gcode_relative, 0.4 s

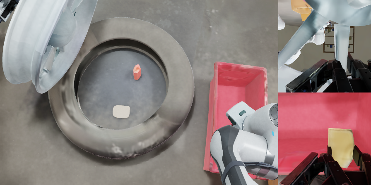R 425 -355 189, -1 4 -100, -100 -6 1, 42. L 631 257 483, -18 -96 -19, 98 -19 0, 17. Camera 200 -78 1163, 32 7 -94, 22 -98 0

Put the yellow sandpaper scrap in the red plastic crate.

T1 G91 G1 X-0.1 Y0.4 Z-91.9 A-0.3 B0.0 C-0.2 S1.1
T2 G91 G1 X0.0 Y0.0 Z0.0 A0.0 B0.0 C0.0 S0.3
